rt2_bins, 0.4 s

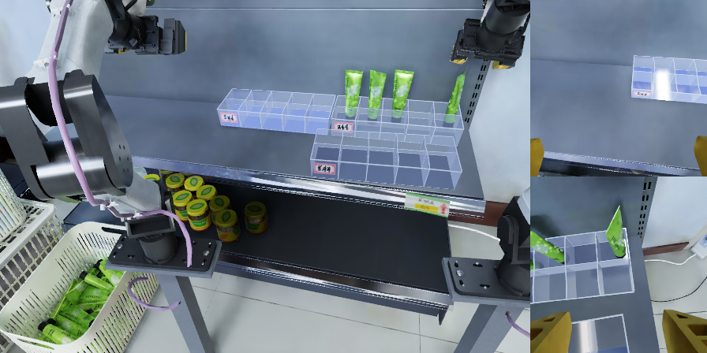R 375 -289 680, 63 -9 -78, -22 -97 -7, 54. L 278 356 764, 84 0 -54, 0 -100 -1, 93. Camera -416 1 1016, 75 17 -64, 16 -98 -8

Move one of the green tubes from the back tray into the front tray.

0 153 156 125 124 130 112 109 128 128 128 128 128 128 0
